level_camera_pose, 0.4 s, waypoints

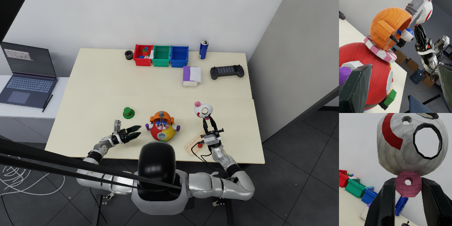R 155 816 398, -32 -44 84, 87 -48 8, 24. L -168 891 377, 93 -19 31, 13 -62 -77, 65. Camera 1058, -2 88 47, 100 2 0
R539704349468456584587452508024 L458723344593481531513438423065

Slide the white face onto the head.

R527705343443465574558419506000 L458723344593481531513437423064
